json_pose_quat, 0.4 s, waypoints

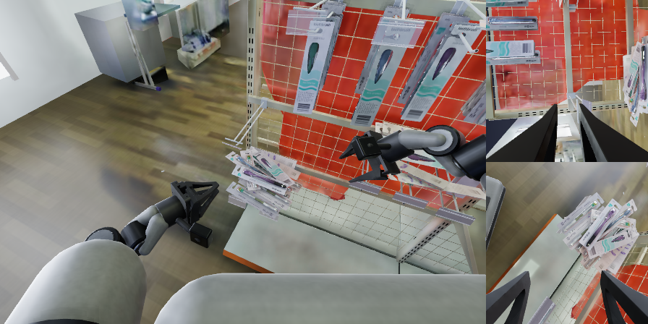R 464 -200 868, 18 57 -80, 90 23 37, 61. L 414 132 848, 64 -77 -10, -6 8 -99, 19. Base. Camera 62 60 1305, 69 0 -72, 1 -100 0
{"right": {"position": [0.464, -0.200, 0.868], "rotation": [0.095, -0.543, -0.778, -0.302], "gripper": 0.061}, "left": {"position": [0.414, 0.132, 0.848], "rotation": [0.230, -0.250, 0.699, -0.629], "gripper": 0.019}, "base": [0.000, 0.000, 0.000]}

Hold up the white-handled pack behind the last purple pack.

{"right": {"gripper": 0.063}, "left": {"gripper": 0.020}, "base": [0.013, -0.003, -0.039]}
